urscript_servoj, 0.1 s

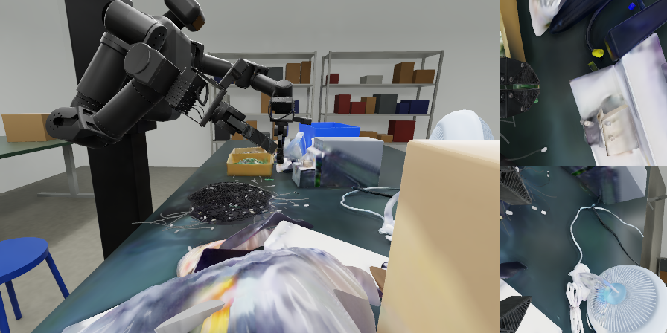R joints 25 -12 -30 -155 -2 70 42, 380 -328 214, 79 22 -57, 27 -96 1, 108. L joints -84 36 -103 -84 150 48 61, 431 145 84, 0 0 -100, -20 -98 0, 7. Camera 352 -943 323, -5 97 -24, 100 5 0
servoj([0.4323, -0.2055, -0.5308, -2.6967, -0.0364, 1.2235, 0.7323]) # right
rq_move(0) # right
servoj([-1.4662, 0.6324, -1.7929, -1.4679, 2.6238, 0.8429, 1.0594]) # left
rq_move(238) # left

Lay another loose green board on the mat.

servoj([-1.3767, 0.5914, -1.7501, -1.4126, 2.6194, 0.7426, 1.0882]) # left
rq_move(248) # left
